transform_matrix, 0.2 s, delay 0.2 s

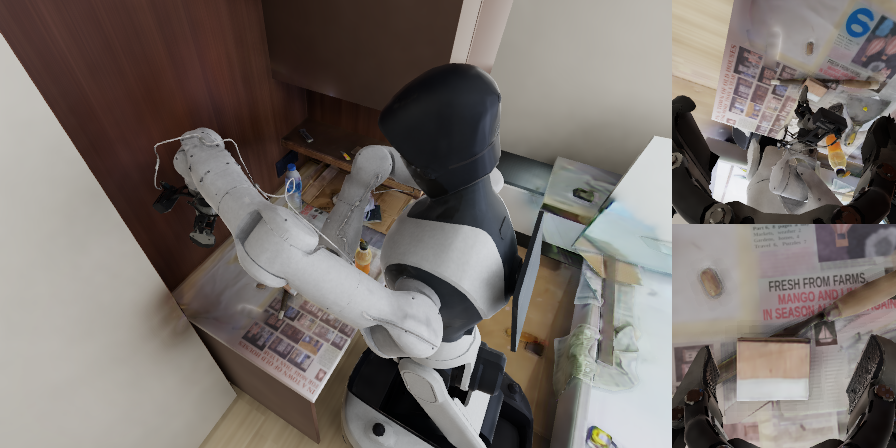R 442 52 67, 71 -8 -70, -10 -99 2, 105. L 550 207 378, 13 5 -99, 37 -93 0, 117. Camera -55 583 1099, 34 -57 -74, -86 -52 0
right matrix: 0.699 -0.102 0.708 0.442 -0.059 -0.995 -0.084 0.052 0.712 0.017 -0.702 0.067; gripper: 0.105
left matrix: 0.920 0.370 0.128 0.550 0.367 -0.929 0.051 0.207 0.138 0.000 -0.990 0.378; gripper: 0.117

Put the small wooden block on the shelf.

right matrix: 0.699 -0.108 0.707 0.435 -0.075 -0.994 -0.078 0.060 0.711 0.002 -0.703 0.063
left matrix: 0.920 0.370 0.129 0.550 0.366 -0.929 0.051 0.207 0.138 0.001 -0.990 0.378; gripper: 0.118
